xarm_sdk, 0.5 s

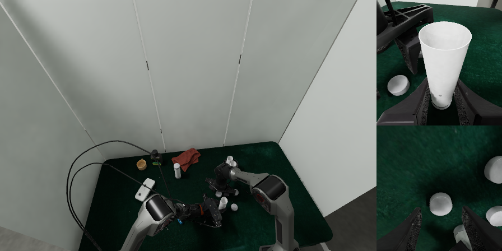R 310 -139 35, -3 -1 -100, -53 -84 2, 56. L 230 -135 47, 24 -87 -43, -96 -27 0, 31. Camera -80 37 975, 70 -4 -71, -8 -100 -3
right.set_servo_cartesian([310.1, -138.8, 34.9, 178.6, 1.0, -32.4])
right.set_gripper_position(477)
left.set_servo_cartesian([230.0, -135.2, 47.2, 180.0, -64.4, -74.3])
left.set_gripper_position(267)

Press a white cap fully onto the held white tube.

right.set_servo_cartesian([310.3, -140.1, 13.9, 178.9, 0.3, -31.9])
right.set_gripper_position(480)
left.set_gripper_position(0)
